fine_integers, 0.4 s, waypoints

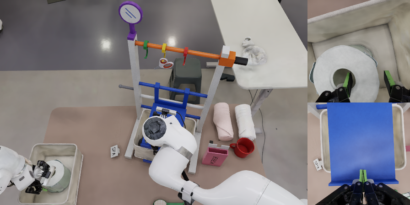R 427 -43 291, 33 -9 -94, -25 -97 0, 0. L 299 485 113, -4 -24 -97, -99 14 1, 65. Camera 3 -10 1233, 55 0 -84, -1 -100 0
42738,-4300,29148,30261,-3882,5292,0,29861,48537,11348,19259,-22207,2340,6454

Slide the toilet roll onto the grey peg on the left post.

42738,-4300,29148,30266,-3875,5300,0,29893,48428,11227,19353,-22135,2364,2432
